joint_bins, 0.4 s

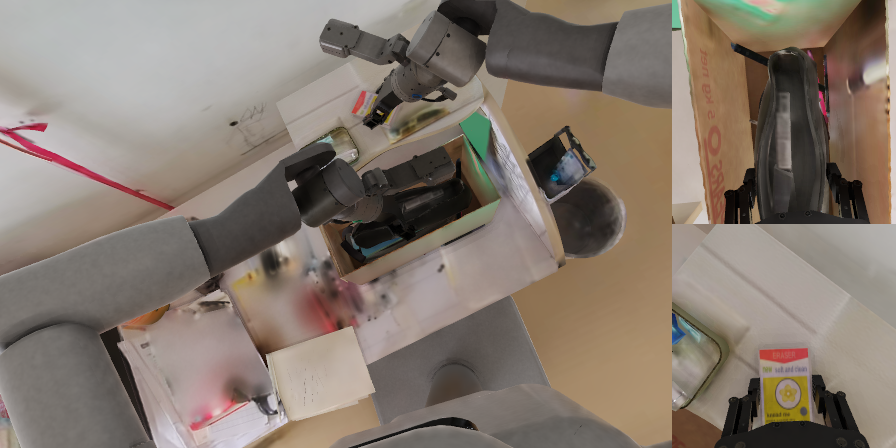R joints 79 36 -98 -83 86 45 -4, 538 -73 184, 36 37 -86, 71 -71 0, 49. L joints -92 17 119 -94 -81 43 -9, 359 -48 133, 3 -31 -95, -100 -8 0, 66. Camera 156 -52 883, 29 15 -95, -32 -92 -24

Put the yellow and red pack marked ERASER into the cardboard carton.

141 140 130 114 124 138 140 23 104 145 114 103 118 141 125 234
